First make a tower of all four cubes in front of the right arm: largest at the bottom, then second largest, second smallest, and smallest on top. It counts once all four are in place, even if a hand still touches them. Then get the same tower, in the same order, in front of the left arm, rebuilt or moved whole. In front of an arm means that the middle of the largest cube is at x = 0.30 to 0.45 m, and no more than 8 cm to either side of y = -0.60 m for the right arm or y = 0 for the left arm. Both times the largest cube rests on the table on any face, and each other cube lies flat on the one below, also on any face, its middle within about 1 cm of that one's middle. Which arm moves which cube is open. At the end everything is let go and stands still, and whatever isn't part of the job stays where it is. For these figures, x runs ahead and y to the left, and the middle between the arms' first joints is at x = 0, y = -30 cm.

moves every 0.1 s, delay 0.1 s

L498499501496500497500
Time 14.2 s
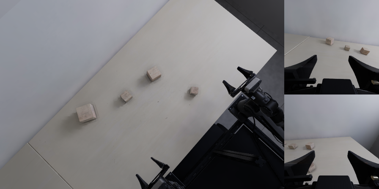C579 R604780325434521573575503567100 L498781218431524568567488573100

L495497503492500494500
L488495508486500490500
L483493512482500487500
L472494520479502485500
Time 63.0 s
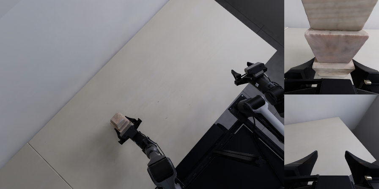C579 R615778333467564570589497545083 L465817271433547558566500575080

L494496504506499504490
L495498504505500503490
L496500503504500503490
L497502503503500502490
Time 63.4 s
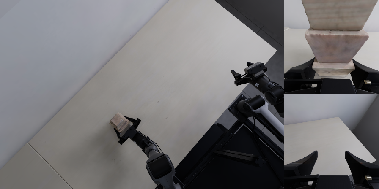C579 R615778333467564570589497545083 L464818271432543559565499576080

L498501502
L498501502
hold
hold
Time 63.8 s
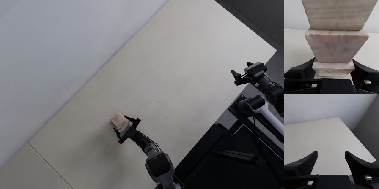C579 R615778333467564570589497545083 L464818272431541559565499576080

hold
L499500500501501501520
L500500500501501501520
L500500500501500500516
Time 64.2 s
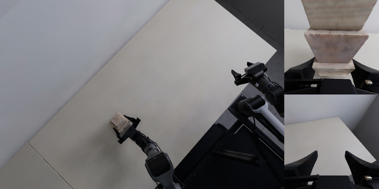C579 R615778333467564570589497545083 L464818272431541560565499576090

hold
hold
hold
hold
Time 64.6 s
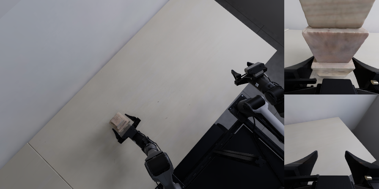C579 R615778333467564570589497545083 L464818272431541560565499576099

L507492494500500500500
L515485489
L524475480
L531470475498500500500
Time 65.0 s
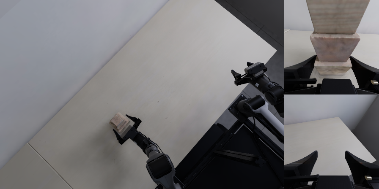C579 R615778333467564570589497545083 L466815271431540561565498576099

L534469471
L534472469497500499500
L529480472497500499500
L523487476497500498500
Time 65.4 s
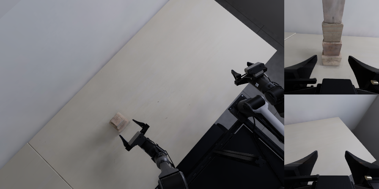C579 R615778333467564570589497545083 L475804264431538561566498575099

L514495484497500498500
L508501491497500498500
L505504495497500499500
L504505496497500499500
